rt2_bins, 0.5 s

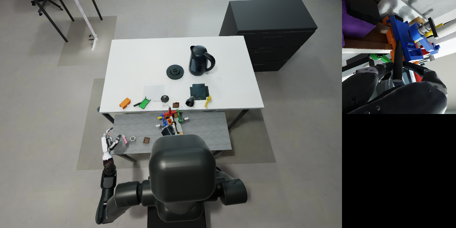R 401 43 37, 82 -24 -52, 42 87 26, 12, tips -2 103 165, -2 140 179, -10 98 117, -31 99 119, -48 100 120. L 332 376 159, 71 -70 1, 64 65 41, 53, tips -7 102 160, -6 177 167, 8 110 110, 33 113 109, 41 114 111. Camera 40 24 1092, 40 1 -92, -2 -100 -2

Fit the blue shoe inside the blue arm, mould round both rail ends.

0 128 127 128 128 130 121 255 128 128 128 128 128 128 128 128 128 128 128 128 128 128 128 128 128 128 128 128 128 111 128 128 128 128 128 128 128 128 128 128 128 128 128 128 128
